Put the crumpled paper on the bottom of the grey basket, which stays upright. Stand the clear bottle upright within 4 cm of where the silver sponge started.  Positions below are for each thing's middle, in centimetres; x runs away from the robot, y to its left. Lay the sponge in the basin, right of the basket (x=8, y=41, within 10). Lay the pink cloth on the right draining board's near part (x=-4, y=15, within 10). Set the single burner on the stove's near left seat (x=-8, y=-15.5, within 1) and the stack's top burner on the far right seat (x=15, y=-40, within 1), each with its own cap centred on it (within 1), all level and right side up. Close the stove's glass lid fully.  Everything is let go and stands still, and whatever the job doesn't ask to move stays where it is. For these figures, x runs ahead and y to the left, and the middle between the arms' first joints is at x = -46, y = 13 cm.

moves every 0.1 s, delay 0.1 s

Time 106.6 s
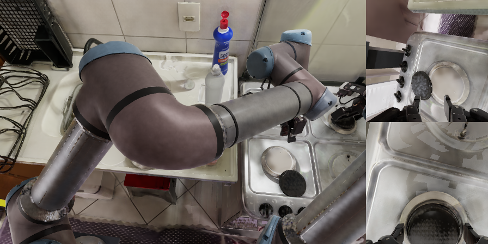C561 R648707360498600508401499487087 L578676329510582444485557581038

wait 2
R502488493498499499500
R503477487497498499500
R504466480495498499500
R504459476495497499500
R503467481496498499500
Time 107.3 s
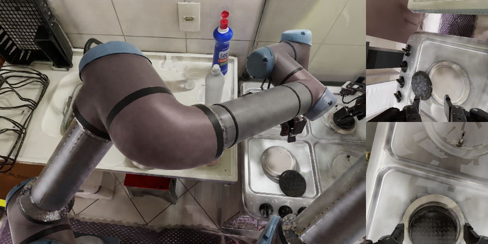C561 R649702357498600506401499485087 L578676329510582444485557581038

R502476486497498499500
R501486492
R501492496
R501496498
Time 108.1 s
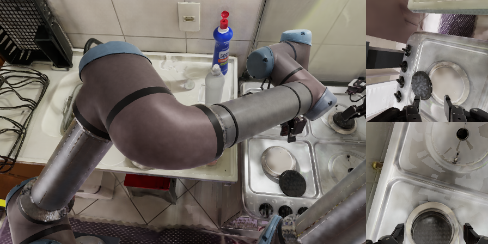C561 R649696354499600503401500484087 L578676329510582444485557581038

hold
R501502494499501500460
R501504488499501500460
R502506482498501500460
R502508478
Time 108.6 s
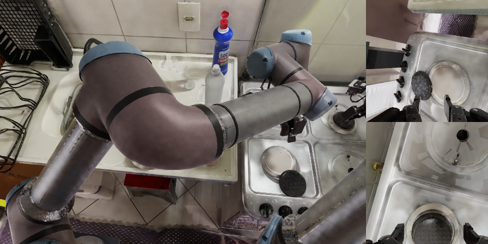C561 R650696352499600502401500484075 L578676329510582444485557581038

R503509476498500500460
R503511475498500499469
R502516480498500499482
R502521485498500499483
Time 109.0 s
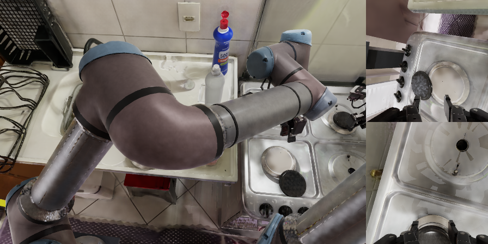C561 R650699346500600501401500484037 L578676329510582444485557581038

R501523491499500500493
R500526494
R499522499
R498518502
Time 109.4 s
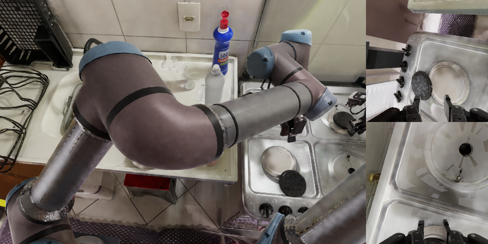C561 R651704344500600500401500484030 L578676329510582444485557581038

R498513507
R497509510
R497505514
R496503515
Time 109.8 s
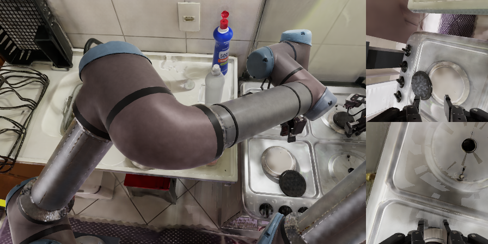C561 R651706346500600500401500484030 L578676329510582444485557581038

R496503516
R495502516
R496502516
R496502516
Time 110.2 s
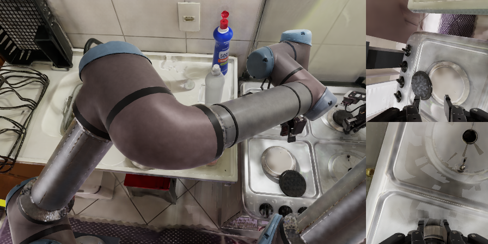C561 R650706350500600500401500484030 L578676329510582444485557581038

R496502512
R497502508
R498490502
R498478498
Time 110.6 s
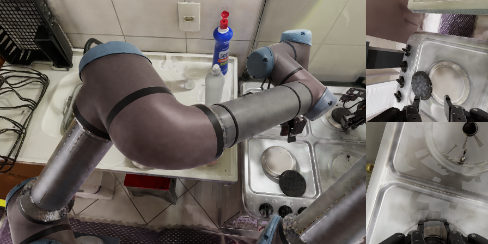C561 R650706352500600500401500484030 L578676329510582444485557581038

R498466510502505500531
R498456524504510500531
R497453539506515500531
R495452552507518500531
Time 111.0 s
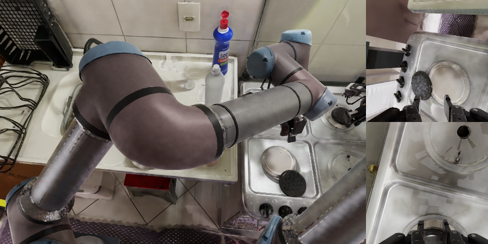C561 R650698355500600502401500489042 L578676329510582444485557581038

R494452559508521500519
R493452563508522501505
R494463549506517501500
R495475534505511501500
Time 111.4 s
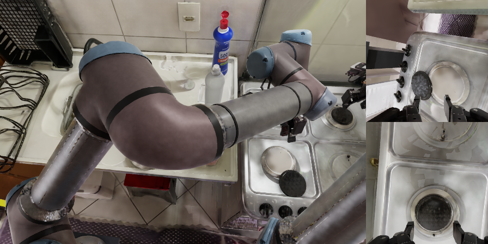C561 R649687369501600508400500506061 L578676329510582444485557581038

R497486520503506500500
R497494510501503500500
R498498505
R498500503
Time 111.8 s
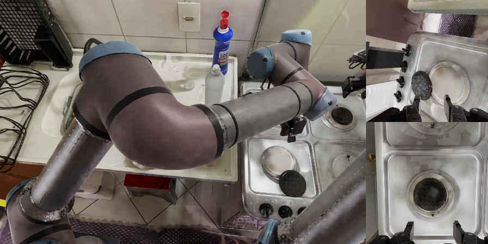C561 R648683373501599510401500512061 L578676329510582444485557581038

R499501501
R499502500
R500502499
hold
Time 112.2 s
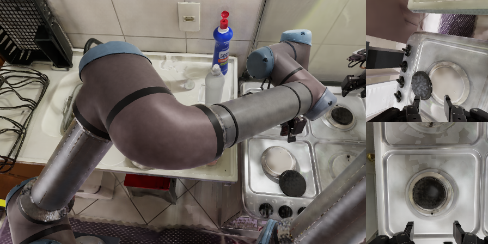C561 R648683374501599510401500512061 L578676329510582444485557581038

hold
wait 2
R504511485498489500468
R508522470496478500468
R513531456495467499469
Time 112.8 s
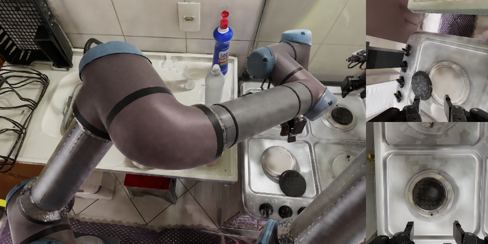C561 R648684372501600509400500507061 L578676329510582444485557581038

R515538447493460499490
R516542443493458499481
R516544442492457499495
R513544455494467499500
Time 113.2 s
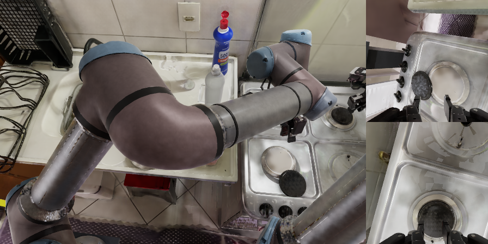C561 R652694359500600503403500475030 L578676329510582444485557581038

R509542469496477499500
R505536482498487500500
R502530492499493500500
R500521500500497500500
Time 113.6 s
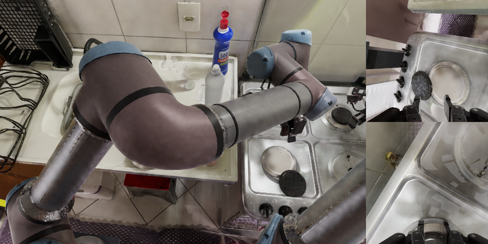C561 R654703352500600500410500457030 L578676329510582444485557581038

R498513505
R496508509
R495504512
R496501511
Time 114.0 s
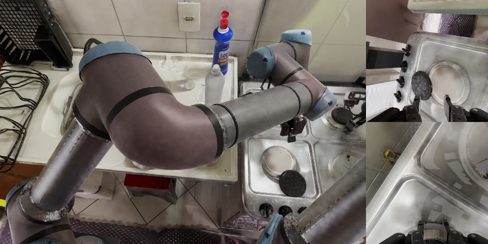C561 R653707353500600500410500456030 L578676329510582444485557581038

R497500508
R499492503
R500485499
R502477497
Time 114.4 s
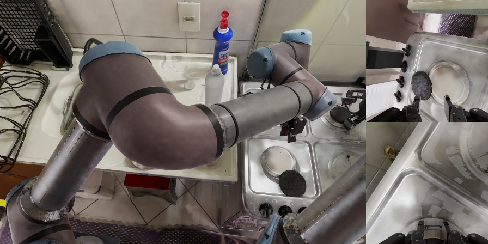C561 R652707354499600500410499456030 L578676329510582444485557581038

R503471495
R489465478500501500536 L499507502498500499462
R473461461500503500536 L499515505497500499462
R457460446500504500536 L498522507495500499462
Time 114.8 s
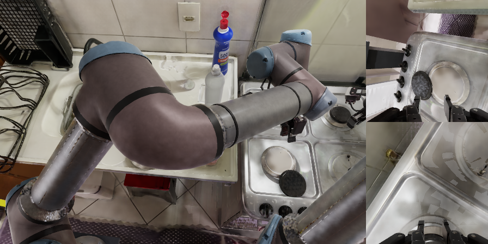C561 R651700351500600500410499456030 L578676329510582443486558580038

R446460436500505500536 L497528510495500499490
R437466431500505500524 L496530511494501499474
R432472430500504499509 L496531511494501499488
R426481432500504499500 L495532511494501499500
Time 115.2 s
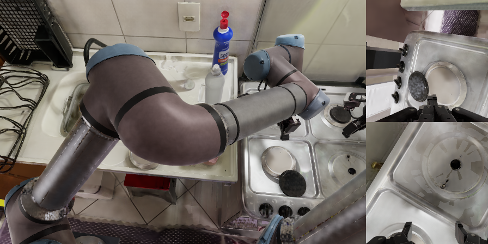C561 R638691336499600499409499460066 L577683331510579439486562578000

R421489434500503499500 L495532511494501499500
R418496436500503500500 L495532511494501499500
R416500438501503500500 L495532511494501499500
R415502438501503500500 L496532511494501499500
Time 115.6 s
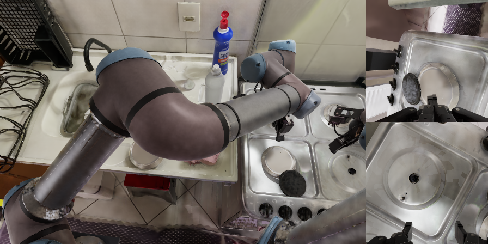C561 R619688321500600499408499462065 L576690333510576435488565575000

R414503439501503500500 L496532511494501499500
R414504439 L496532511494501499500
R414504439500503500500 L496532511494501499500
R435504454 L496525509496501499500
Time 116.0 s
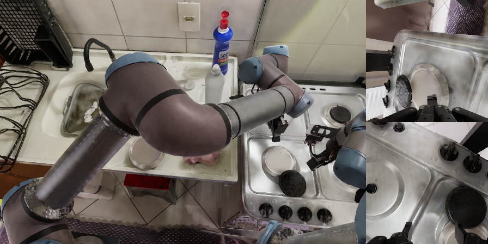C561 R598689306500600500407499464065 L575698336510572432489569571000

R455503468 L497517506497500499500
R475502482 L498510504
R487501491 L499506502
R494500496 L499503502
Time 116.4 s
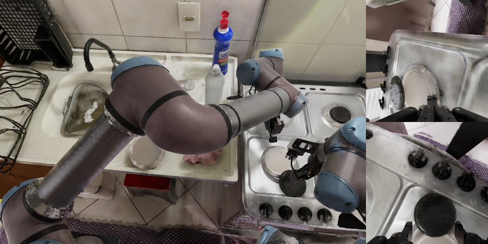C561 R587690299499600499406499465065 L575702337510571430489571570000

R497500498 L499502502
L499501501
L500501501
hold
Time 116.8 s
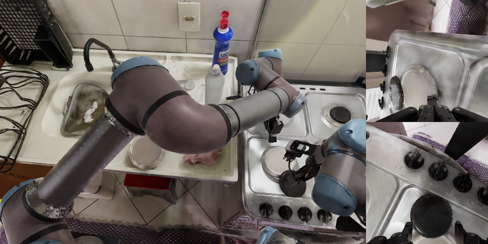C561 R586690298499600499406499466065 L574702338511570430489571570000

hold
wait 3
R505505492499500499464 L500501499
R508510483497500499464 L500503498
R510515475496499498464 L500505497
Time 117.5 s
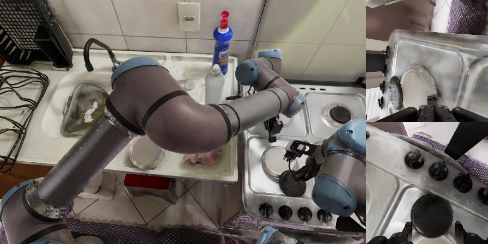C561 R587690298500600499406500466065 L575702338511570430490571570000

R511519469495499498490 L500506496
R512521466494499498477 L501507495
R512522465494499498491 L501508495
R510524471495500498500 L501508495
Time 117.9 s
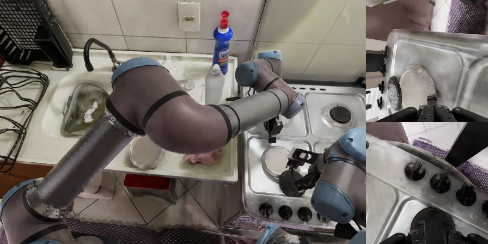C561 R590695291502600495406500465029 L575703337511570430490571570000

R508526477496500498500 L501508495
R505527485 L501508495
R502528490 L501508495
R501522494 L500506496
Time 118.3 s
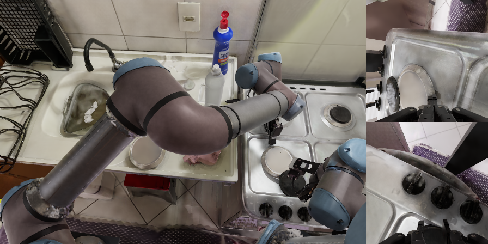C561 R592701286503600492406500465030 L575705336511570430490571570000

R500515496 L500505497
R500509498 L500503497
R499505498 L500502498
R499502499 L500501498
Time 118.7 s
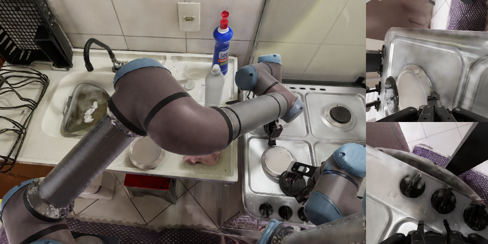C561 R592704285503600492406500465030 L575706336511570430490571570000

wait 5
R500501500
R500502500
R500502500
R500503500
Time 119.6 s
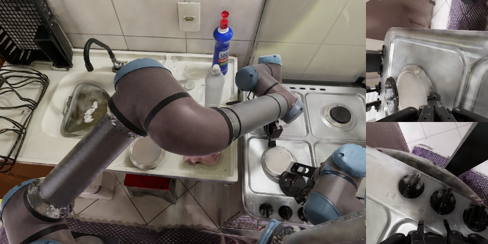C561 R592705285503600492406500465030 L575706335511570430489571570000

R500503500
R500503500
R500503500
R500503500
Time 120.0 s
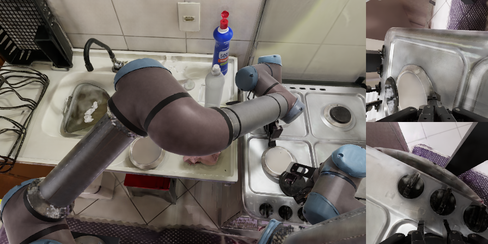C561 R592705285503600492406500465030 L575706335511570430489571570000

R500503500
R501503500
R501503501
R501503501
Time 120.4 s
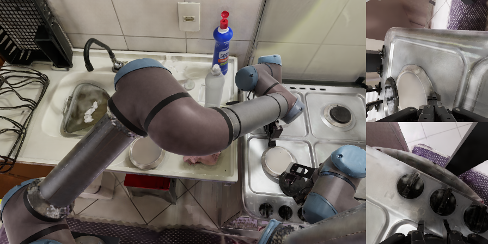C561 R592706285503600492406500465030 L575706335511570430489571570000

R501503501
R500503500
R500503500
R500503500
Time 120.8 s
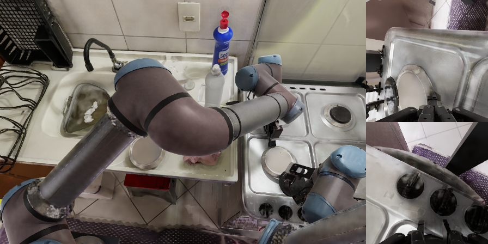C561 R592707285503600492406500465030 L575706335511570430489571570000

R500503500
R500503500
R500503500
R500503500
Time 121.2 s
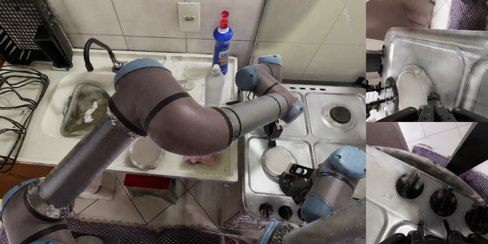C561 R592707285503600492406500465030 L575706335511570430489571570000

R500500500
hold
hold
hold
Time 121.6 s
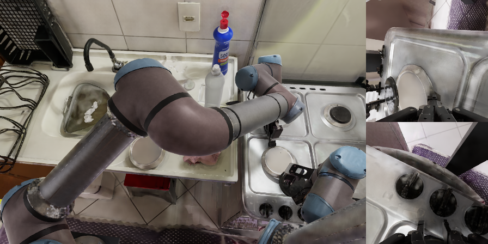C561 R591707285503600492406500465030 L575706335511570430489571570000

hold
hold
hold
hold
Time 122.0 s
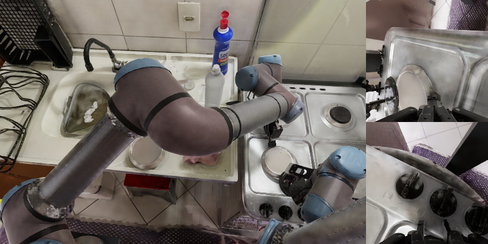C561 R592707285503600492406500465030 L575706335511570430489571570000

hold
L500500499
L500500500
hold
R499495499
R499490497
R498486496
R499487496
R499491497
R499494498
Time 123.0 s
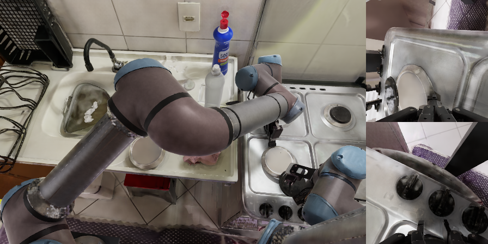C561 R591705284503600492406500465030 L575706335511570430489571570000

R500497499
hold
hold
hold
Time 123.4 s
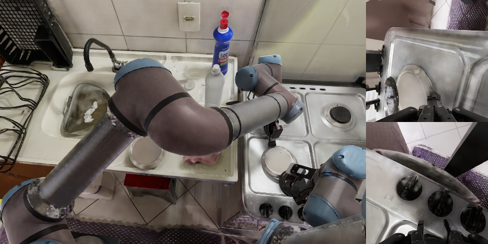C561 R591704284503600492406500465030 L575706335511570430489571570000

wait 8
L500500499
L501500498
L501500497
L502500496
L502499496
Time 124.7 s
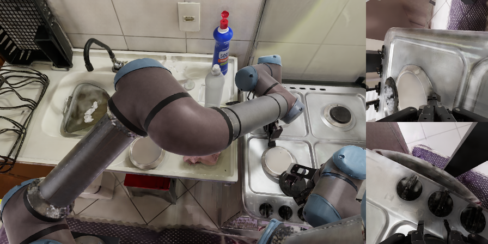C561 R591704284503600492406500465030 L575707335511570430489571570000

L502499495
L502499496500499500500
L502499496
L502499496
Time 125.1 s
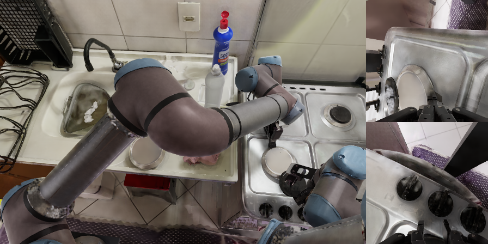C561 R591704284503600492406500465030 L575707334511570430489571570000

L503499495
L503499495
L503499495
L502499495
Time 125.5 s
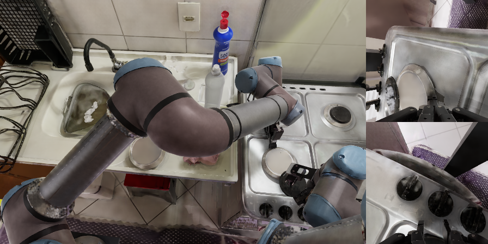C561 R591704284503600492406500465030 L575707333511570430489571569000

L502499496500499500500
L502499496
L502499495
L502499495
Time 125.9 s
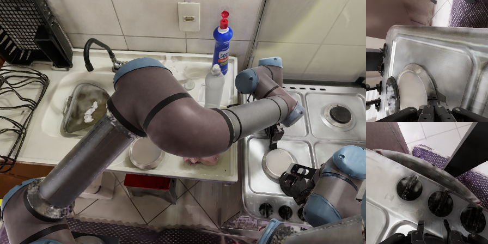C561 R591704284503600492406500465030 L576706333512570430488571569000

L502499495
L503499495
L503500495
L503500496500499500500
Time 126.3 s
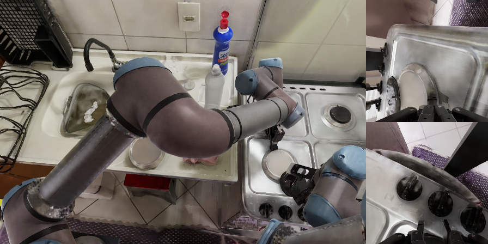C561 R591704284503600492406500465030 L576706332512570430488571569000

L502500496
L502499496
L502499495
L502499495
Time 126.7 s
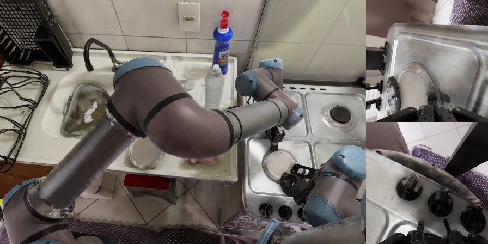C561 R591704284503600492406500465030 L576707331512570430487571569000

L502499495
L502499495500499500500
L502499495
L502499495
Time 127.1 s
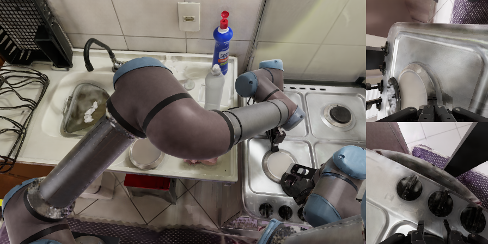C561 R591704284503600492406500465030 L577706330513570430487571569000

L503499495
L503499495
L503499495
L502499495
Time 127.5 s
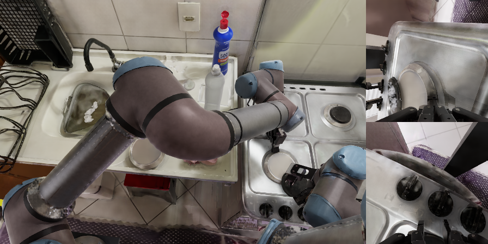C561 R591704284503600492406500465030 L577706329513570430487571569000

L502499495500499500500
L502500496
L502500496
L502500496
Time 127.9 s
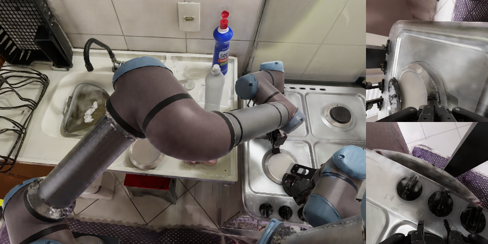C561 R591704284503600492406500465030 L577706328513570430486571569000

L502499495
L502499495
L502499495
L502499495500499500500
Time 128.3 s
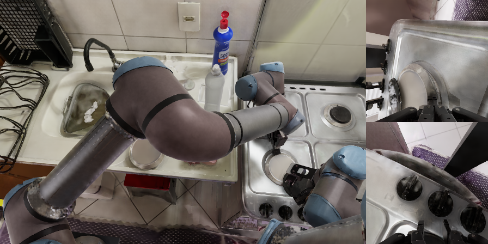C561 R591704284503600492406500465030 L577706327514570430486571569000

L502499495
L502499495
L502499495
L502499495
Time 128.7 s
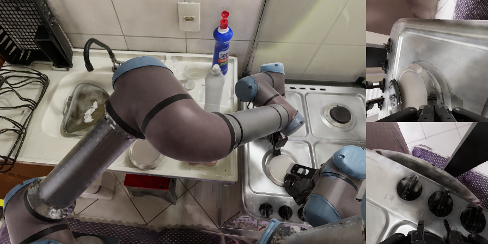C561 R591704284503600492406500465030 L578706326514570430485571569000

L502500495
L502500495
L502500495500499500500
L502499496
